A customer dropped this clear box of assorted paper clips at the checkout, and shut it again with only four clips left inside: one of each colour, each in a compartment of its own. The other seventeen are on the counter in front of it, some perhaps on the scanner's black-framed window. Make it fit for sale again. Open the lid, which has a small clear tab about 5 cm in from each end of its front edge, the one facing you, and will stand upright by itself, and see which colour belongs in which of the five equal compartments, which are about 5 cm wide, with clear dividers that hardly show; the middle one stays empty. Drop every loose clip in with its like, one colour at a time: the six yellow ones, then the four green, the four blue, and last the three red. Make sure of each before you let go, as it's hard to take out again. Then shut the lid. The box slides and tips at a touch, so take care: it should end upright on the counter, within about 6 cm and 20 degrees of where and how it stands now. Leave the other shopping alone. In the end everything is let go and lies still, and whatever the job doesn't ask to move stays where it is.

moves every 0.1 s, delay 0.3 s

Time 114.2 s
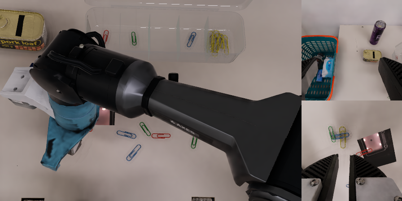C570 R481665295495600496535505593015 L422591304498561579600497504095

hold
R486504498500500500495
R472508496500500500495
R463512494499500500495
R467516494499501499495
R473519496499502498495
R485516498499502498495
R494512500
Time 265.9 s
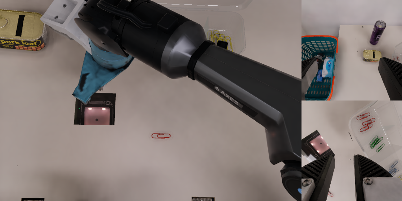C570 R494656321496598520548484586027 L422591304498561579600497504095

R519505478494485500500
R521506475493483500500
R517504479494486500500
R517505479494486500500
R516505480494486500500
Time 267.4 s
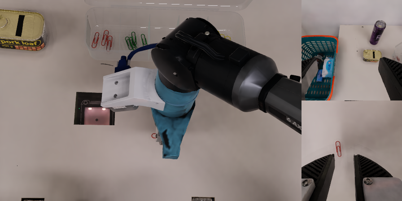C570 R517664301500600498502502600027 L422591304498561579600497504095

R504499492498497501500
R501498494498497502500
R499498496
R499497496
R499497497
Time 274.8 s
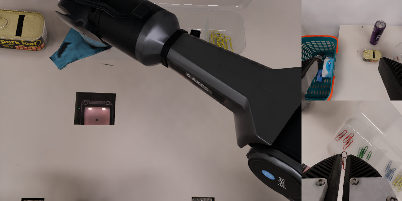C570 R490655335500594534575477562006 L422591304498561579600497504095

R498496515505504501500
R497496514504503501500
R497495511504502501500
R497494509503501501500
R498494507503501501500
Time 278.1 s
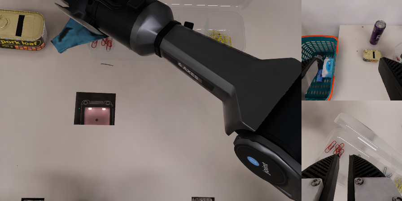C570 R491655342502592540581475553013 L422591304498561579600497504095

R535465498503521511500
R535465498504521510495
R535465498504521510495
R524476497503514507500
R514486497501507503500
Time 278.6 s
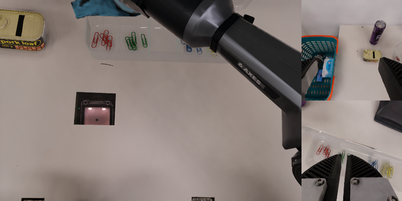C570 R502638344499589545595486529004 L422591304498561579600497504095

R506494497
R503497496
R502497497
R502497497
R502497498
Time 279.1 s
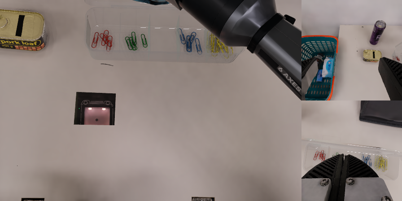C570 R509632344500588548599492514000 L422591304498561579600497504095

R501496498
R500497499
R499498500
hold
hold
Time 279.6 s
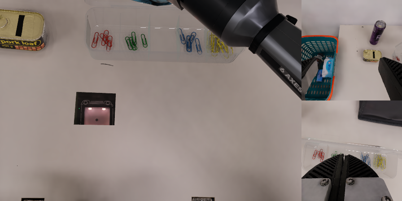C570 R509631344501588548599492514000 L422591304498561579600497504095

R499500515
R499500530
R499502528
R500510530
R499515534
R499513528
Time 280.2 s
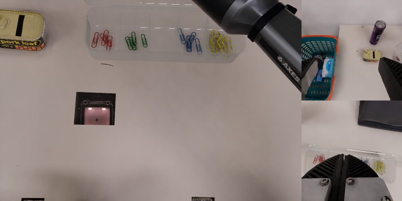C570 R509629347500587549599492514000 L422591304498561579600497504095

R500524518
R499535509
R497531496
R497525486
R498516478499501501500
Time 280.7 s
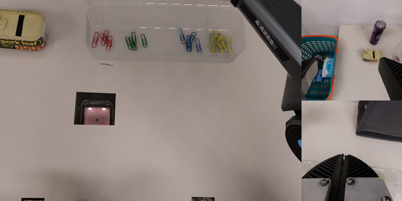C570 R510633359500587549599492514000 L422591304498561579600497504095

R497508474499500501500
R496508474498500502500
R497513474496500501500
R498518476493501501500
R497522476492501501500
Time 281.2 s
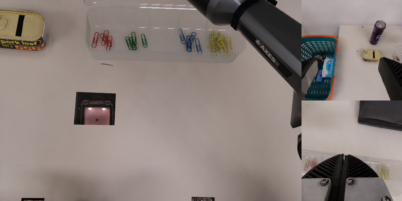C570 R510642351501589545599491514000 L422591304498561579600497504095

R497526478491501502500
R497529479490501501500
R497527485491501502500
R497525490492500501500
R497524493494500501500
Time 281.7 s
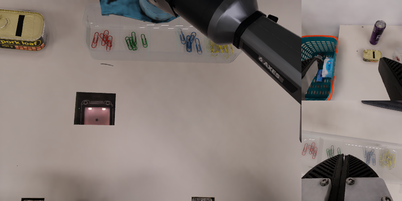C570 R511648342502593537599492515000 L422591304498561579600497504095

R498522496496500500500
R499517498
R499512499
R499503499
R499495499
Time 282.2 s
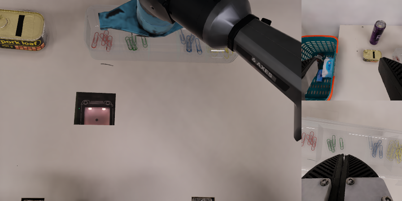C570 R510654339501595530599494515000 L422591304498561579600497504095

R499484495
R499475491
R499481492
R499489495
R498498497
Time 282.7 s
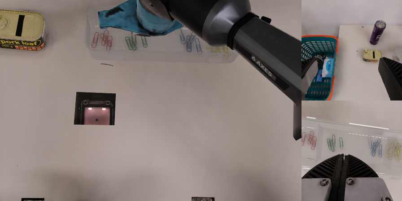C570 R510653338501595530599494515000 L422591304498561579600497504095

R498501497
R498501498
R498501498
R498501498
R498500499
hold
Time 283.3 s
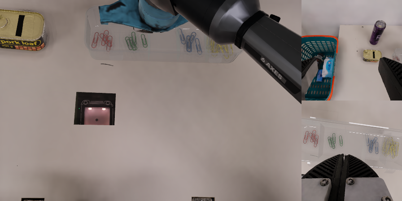C570 R511648337501596530599494514000 L422591304498561579600497504095

hold
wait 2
R513498493501501501508
R526495485502501501508
R527495484502501501507
R531494485503502501509
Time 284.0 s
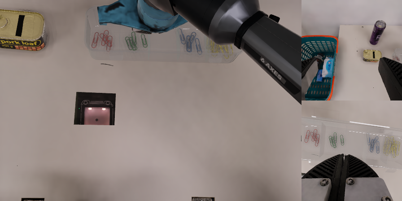C570 R510648336501596529599495515000 L422591304498561579600497504095

R534494485504502501509
R538494483505503501505
R528496490504502501500
R528496490504502500508
R532495488504501500508
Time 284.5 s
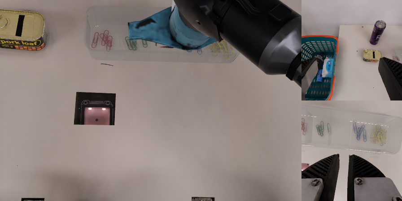C570 R520645329500595531599496513013 L422591304498561579600497504095

R538494484505502500505
R529496489504501500500
R528496489504502500509
R532495487504502501508
R538494483504502501505
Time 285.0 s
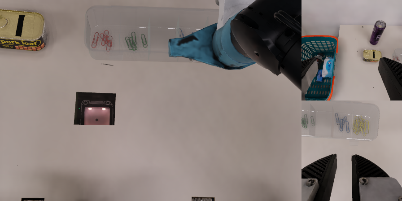C570 R535641322500594535600497509021 L422591304498561579600497504095

R527496488503501501500
R526497486503501500509
R530497483503502500508
R534497481503502501505
R527499485
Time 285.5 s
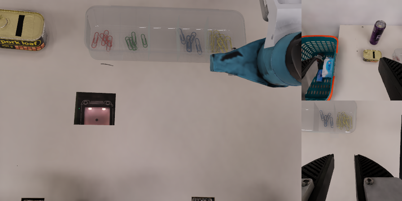C570 R547638317499592540600498506031 L422591304498561579600497504095

R522500486501501500508
R519501487500501500508
R519501488500501500505
R516501489
R513502491500501500500
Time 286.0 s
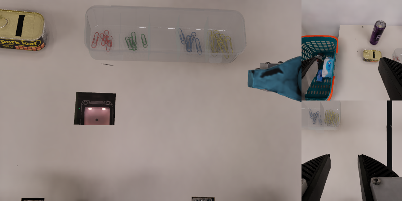C570 R558635312499590544600499504042 L422591304498561579600497504095

R510502492
R509503493
R509503493
R508503494500501501500
R508503494
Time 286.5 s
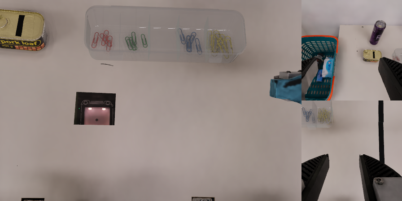C570 R563634309499589545600500503045 L422591304498561579600497504095

R505503495
R503504496
R501504497
R501505498
R501505498
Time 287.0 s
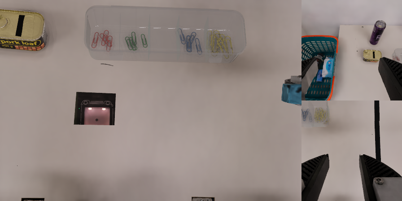C570 R567633307499589546600500502045 L422591304498561579600497504095

R501505498
R501503499
hold
hold
hold
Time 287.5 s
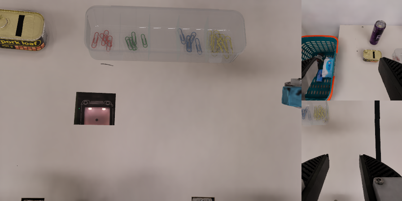C570 R567634307499589545600500502045 L422591304498561579600497504095

hold
hold
hold
hold
hold
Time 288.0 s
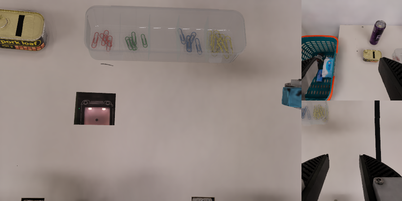C570 R567634306499589545600500502045 L422591304498561579600497504095

hold
hold
hold
hold
hold
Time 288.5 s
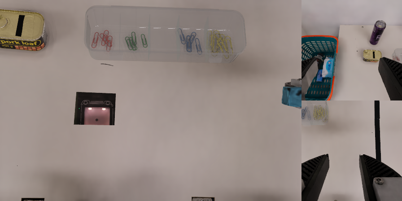C570 R567634307499589545600500502045 L422591304498561579600497504095

done
